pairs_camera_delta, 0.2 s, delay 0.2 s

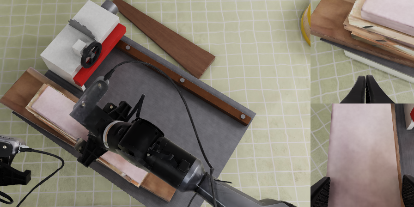R -134 54 743, -51 -3 86, 56 -78 30, 63. L -287 95 698, 13 -34 93, 98 19 -7, 0. Camera 934, 0 -36 -93

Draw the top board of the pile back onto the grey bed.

R: position x=+54 y=+0 z=-13 rotation rx=+1.3 ry=-1.8 rz=+0.0 grip=-16 | L: position x=+0 y=+0 z=+0 rotation rx=+0.0 ry=+0.0 rz=+0.0
